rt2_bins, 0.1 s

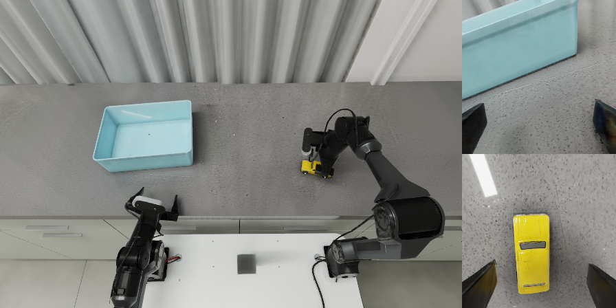R 277 -249 65, 16 5 -99, 95 -27 14, 86. L 167 276 38, 95 -7 -30, -16 -95 -27, 100. Camera -169 30 781, 55 2 -83, 0 -100 -2

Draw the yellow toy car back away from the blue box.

0 128 128 128 129 127 128 37 128 128 128 128 128 128 0
